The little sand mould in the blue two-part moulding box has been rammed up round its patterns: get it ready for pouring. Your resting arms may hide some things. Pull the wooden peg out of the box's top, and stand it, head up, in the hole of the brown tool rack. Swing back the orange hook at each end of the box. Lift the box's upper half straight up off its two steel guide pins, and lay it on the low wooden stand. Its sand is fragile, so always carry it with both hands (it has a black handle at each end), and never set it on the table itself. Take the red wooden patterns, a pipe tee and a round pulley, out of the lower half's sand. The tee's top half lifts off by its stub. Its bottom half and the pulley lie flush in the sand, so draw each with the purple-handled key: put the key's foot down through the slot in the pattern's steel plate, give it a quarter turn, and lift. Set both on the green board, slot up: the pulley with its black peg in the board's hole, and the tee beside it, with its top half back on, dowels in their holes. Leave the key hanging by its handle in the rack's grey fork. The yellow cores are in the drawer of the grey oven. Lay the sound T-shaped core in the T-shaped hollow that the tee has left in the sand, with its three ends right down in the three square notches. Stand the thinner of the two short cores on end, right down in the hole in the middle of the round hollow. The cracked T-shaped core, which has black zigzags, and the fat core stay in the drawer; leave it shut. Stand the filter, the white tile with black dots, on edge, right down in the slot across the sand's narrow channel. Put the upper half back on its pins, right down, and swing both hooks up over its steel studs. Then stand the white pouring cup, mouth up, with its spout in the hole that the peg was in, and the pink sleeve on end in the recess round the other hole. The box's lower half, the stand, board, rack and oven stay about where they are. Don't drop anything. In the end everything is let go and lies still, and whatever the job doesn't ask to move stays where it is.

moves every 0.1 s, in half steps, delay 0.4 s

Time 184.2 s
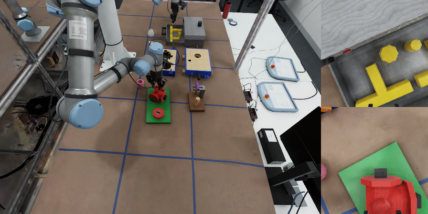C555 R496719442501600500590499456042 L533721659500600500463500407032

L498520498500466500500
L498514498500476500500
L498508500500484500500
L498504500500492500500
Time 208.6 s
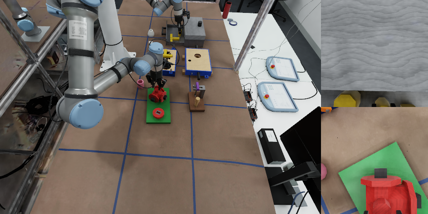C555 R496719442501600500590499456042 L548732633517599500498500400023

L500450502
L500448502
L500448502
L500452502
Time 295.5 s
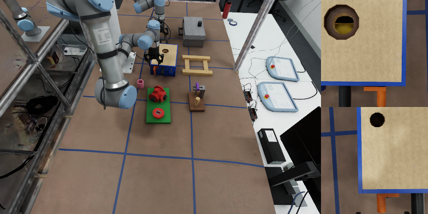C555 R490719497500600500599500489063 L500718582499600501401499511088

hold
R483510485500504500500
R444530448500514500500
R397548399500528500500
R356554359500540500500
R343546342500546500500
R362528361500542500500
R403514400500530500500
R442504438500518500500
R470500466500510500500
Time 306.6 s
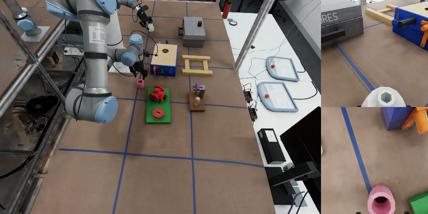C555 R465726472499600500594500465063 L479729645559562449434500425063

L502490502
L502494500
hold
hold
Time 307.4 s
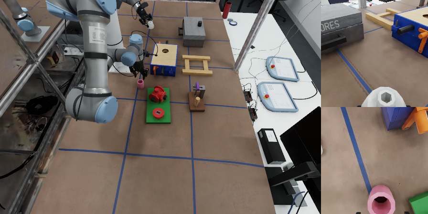C555 R465726472499600500594500465063 L479724645560562449434500424063

L500504500496498504490
L500506500493496509490
L498510500489492513490
L498514498483488517490
L498516498478482524490
L498520496474478530490
L498522496470474534490
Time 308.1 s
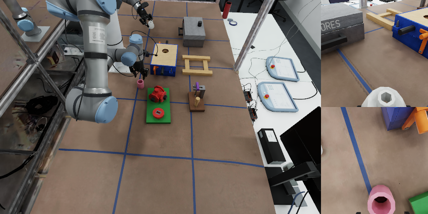C555 R465726472499600500594500465063 L480724645559562448435498424063

L498524494467472540490
L498524494463468545490
L498526494459466549490
L498526494456462553490
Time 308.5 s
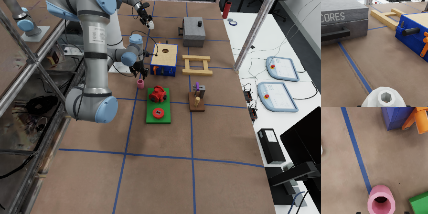C555 R465726472499600500594500465063 L480726645557563447442484420063

L497526492454460557490
L497526492454458561490
L497524490452456563490
L497522490452454567490
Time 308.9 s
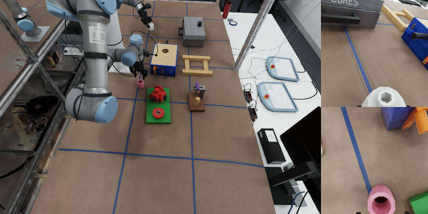C555 R465726472499600500594500465063 L480729645552565444458462418063

L497520490453454569490
L497518490453452571490
L497516490453452573490
L497514490453452575490
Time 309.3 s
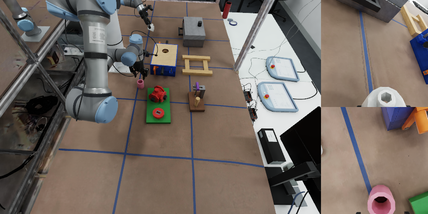C555 R465726472499600500594500465063 L479732644546565440486438422063

L497512490455454575490
L497510492457454577490
L497508492459454577490
L498506494461456577490
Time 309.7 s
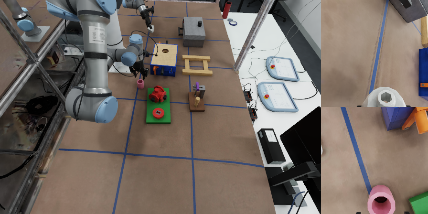C555 R465726472499600500594500465063 L479734643538566435521425437063

L498504494463458577490
L498500494465460577490
L498498496469460574490
L496496498471462572490
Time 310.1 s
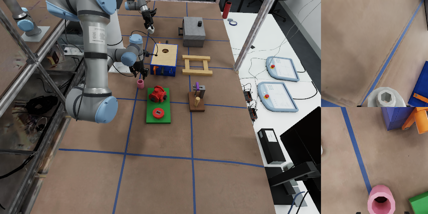C555 R465726472499600500594500465063 L479735642531564430555428458063

L496496498475464570490
L496496500476468566490
L498496500478470564490
L498494502482472559490
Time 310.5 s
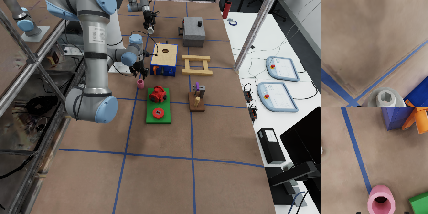C555 R465726472499600500594500465063 L479735642523562425581445479063

L498494502484476555490
L498494502487478549490
L498494502489480545490
L498494502491484539490
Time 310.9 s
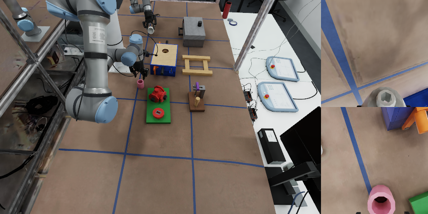C555 R465726472499600500594500465063 L479735642516560422595469496063

L498496502492486533490
L498496500494490524490
L498498500495492518490
L498500498497496512490
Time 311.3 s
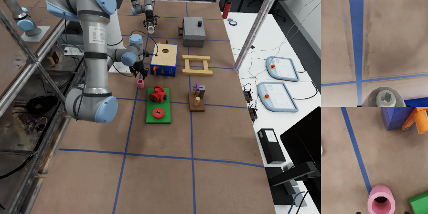C555 R465726472499600500594500465063 L479734643511559420599488506063

L500500498498498506490
hold
hold
hold
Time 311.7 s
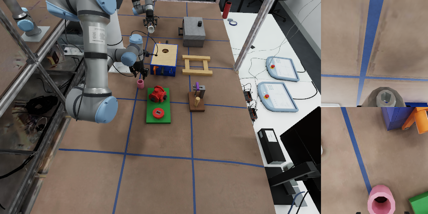C555 R465726472499600500594500465063 L478733643509558419599499510063

hold
hold
hold
hold
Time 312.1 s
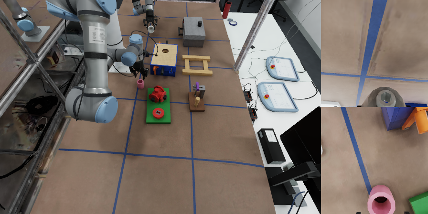C555 R465726472499600500594500465063 L478733643508558419599500510063

L500510500
L498518500
L498524500
L498528500
L498530500
L500532500
L500528498
L500524498
L500520500
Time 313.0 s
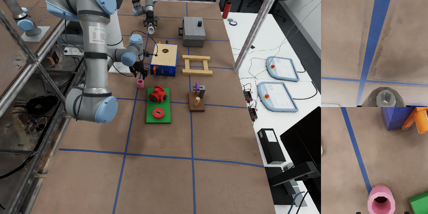C555 R465726472499600500594500465063 L478736643509558419599500510063

L500516500
L500512500
L498508500
L498504500500500500525
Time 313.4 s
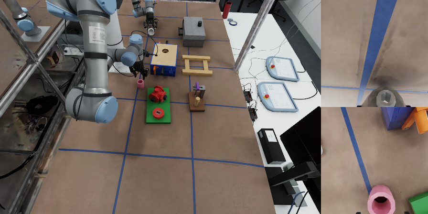C555 R465726472499600500594500465063 L478740643509558419599500510063

L498502500500500500525
L500500500500500500525
L500500500500500500525
L500500500500500500525
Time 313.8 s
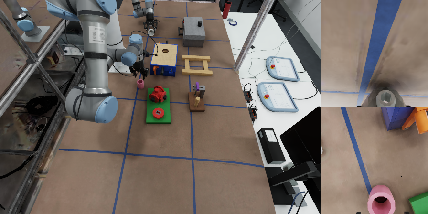C555 R465726472499600500594500465063 L478741643509558419599500510063

L500500500500500500512
hold
hold
hold
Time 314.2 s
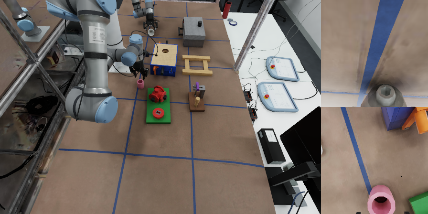C555 R465726472499600500594500465063 L478741643509558419599500510088

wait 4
L500488500
L500476500
L500464500
L500456502
L500452502
L500462502
L500474502
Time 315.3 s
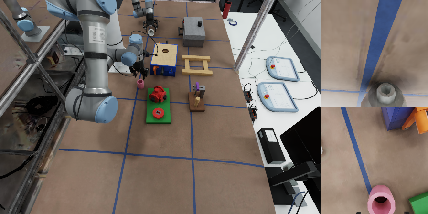C555 R465726472499600500594500465063 L478740643509558419599500510088

L500486504
L500492504
L500498504
hold
